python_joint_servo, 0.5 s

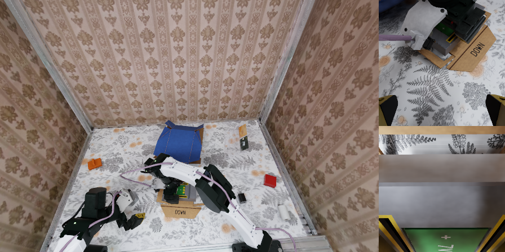R joints 53 137 115 -80 7 -28, 268 10 42, -3 -24 -97, 99 -14 0, 82. L joints -9 40 21 -31 36 35, 184 177 119, 42 -66 -62, -84 -54 1, 93. Camera -89 -35 896, 67 -4 -74, -7 -100 -1
right.servo_j([0.918, 2.395, 2.013, -1.398, 0.124, -0.497])
right.gripper.move(0.082)
left.servo_j([-0.159, 0.700, 0.370, -0.546, 0.630, 0.606])
left.gripper.move(0.093)

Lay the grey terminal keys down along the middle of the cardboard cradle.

right.servo_j([0.839, 2.263, 2.085, -1.540, 0.092, -0.451])
right.gripper.move(0.045)
left.gripper.move(0.094)
